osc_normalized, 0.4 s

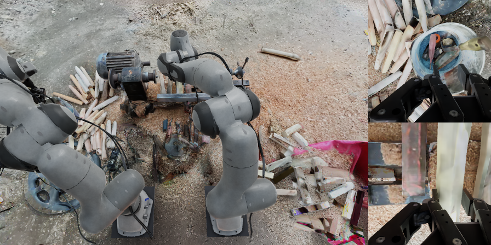R 645 -2 200, -10 4 -99, -1 100 4, 36. L 483 703 298, -14 0 -99, 0 100 0, 32. Camera -35 -33 1245, 38 0 -92, -1 -100 -1

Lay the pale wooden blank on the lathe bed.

[-0.001, 0.002, 0.066, 0.001, 0.000, -0.011, -0.07, 0.000, 0.000, 0.000, 0.000, 0.000, 0.000, 0.28]
